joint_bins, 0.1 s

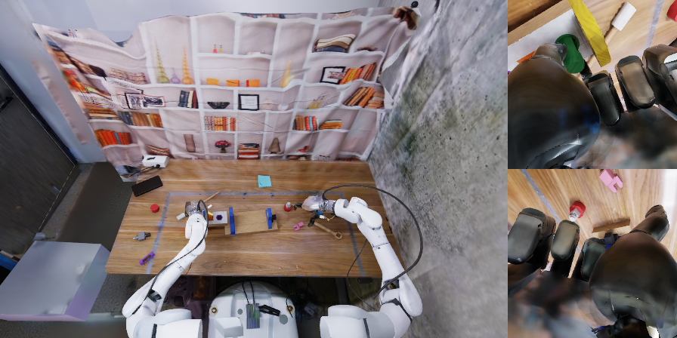R joints -40 -61 -7 -101 -22 35 50, 513 -242 187, -17 30 -94, -87 -50 0, 91, tips 32 -116 241, 30 -226 240, 36 -146 143, 59 -145 137, 72 -151 119. L joints 40 42 35 -114 71 43 -56, 570 274 96, 0 10 -99, 88 46 5, 17, tips -41 160 221, -43 193 222, -21 159 126, 2 160 127, 18 171 111. Camera -65 37 1289, 62 -3 -78, -2 -100 2

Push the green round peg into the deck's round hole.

128 128 128 128 128 128 128 249 128 128 128 128 128 128 128 128 128 128 128 128 128 128 128 127 128 128 128 128 128 128 0 128 128 128 128 128 128 128 128 128 128 128 128 128 128 128
